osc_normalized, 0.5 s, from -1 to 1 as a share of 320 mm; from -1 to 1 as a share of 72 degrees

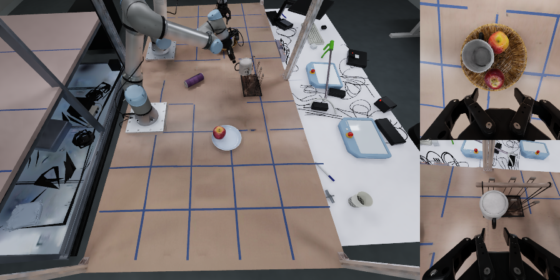R 601 -4 172, 43 -9 -90, -2 -100 9, 48. L 538 505 143, 0 0 -100, -99 -11 0, 88. Camera 444 -1136 993, -2 51 -86, 100 -1 -3

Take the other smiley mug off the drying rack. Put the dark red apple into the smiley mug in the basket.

[0.074, -0.022, -0.165, 0.016, -0.018, 0.010, -0.09, -0.001, 0.000, -0.109, 0.000, 0.000, 0.000, -1.00]
